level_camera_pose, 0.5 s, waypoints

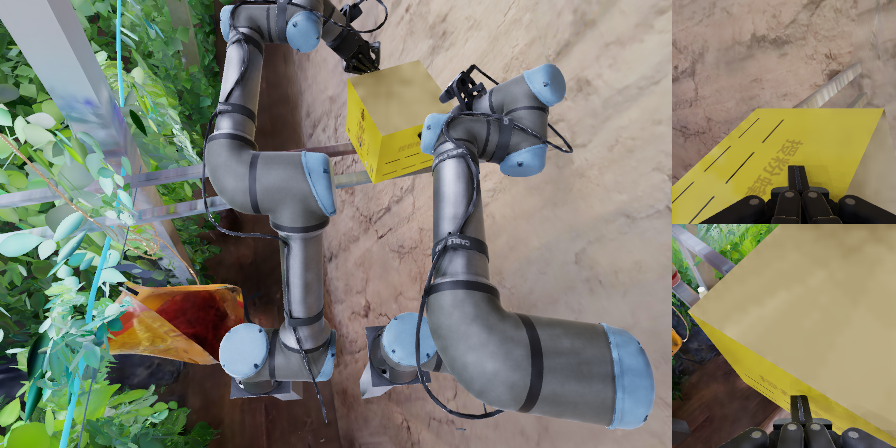R 217 664 636, -52 77 37, 59 0 81, 0. L 117 655 863, 71 71 -3, 69 -70 -21, 0. Camera 2672, -1 87 50, 100 1 0
R554666409448577537559500581000 L529664466571571497569430479000

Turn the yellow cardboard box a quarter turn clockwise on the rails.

R545666406449577540562500578000 L529664465570571492568430476000
